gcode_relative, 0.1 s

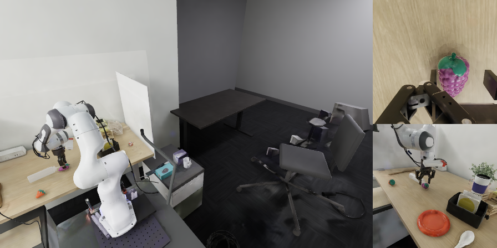R 608 169 45, -3 0 -100, -98 18 3, 66. Camera -762 91 958, 68 -56 -48, -64 -77 0

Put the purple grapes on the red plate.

G91 G1 X0.5 Y0.0 Z-3.0 A0.0 B0.0 C0.0 S66.0
